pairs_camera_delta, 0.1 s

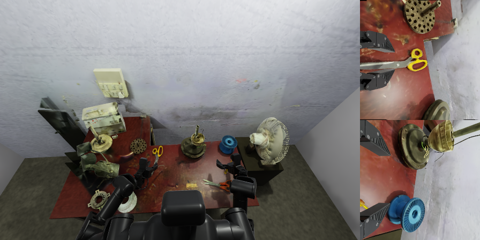R 324 287 1139, -25 -19 95, 96 -20 21, 108. L -214 342 1178, 14 -10 98, 98 17 -12, 43. Camera 1160, 3 -66 -75

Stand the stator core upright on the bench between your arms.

L: position x=-38 y=-48 z=-10 rotation rx=+0.2 ry=-4.4 rz=-2.9 grip=+6
